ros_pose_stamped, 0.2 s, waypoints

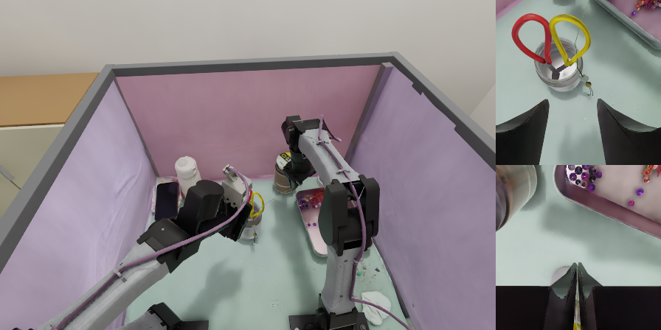R 380 -168 151, 13 -22 -97, -87 -50 0, 1. L 239 16 213, 63 -55 -55, -66 -75 1, 50. Camera -109 -3 806, 67 -2 -74, -4 -100 -1
right_pose: {position: {x: 0.3800, y: -0.1685, z: 0.1511}, orientation: {x: 0.859, y: -0.496, z: 0.111, w: 0.062}}
right_gripper: {position: 0.0012}
left_pose: {position: {x: 0.2394, y: 0.0162, z: 0.2130}, orientation: {x: 0.824, y: -0.307, z: 0.446, w: 0.170}}
left_gripper: {position: 0.0496}

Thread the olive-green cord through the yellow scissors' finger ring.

right_pose: {position: {x: 0.3776, y: -0.1771, z: 0.1136}, orientation: {x: 0.856, y: -0.502, z: 0.101, w: 0.070}}
right_gripper: {position: 0.0000}
left_pose: {position: {x: 0.2391, y: 0.0169, z: 0.2132}, orientation: {x: 0.823, y: -0.308, z: 0.445, w: 0.171}}
left_gripper: {position: 0.0502}
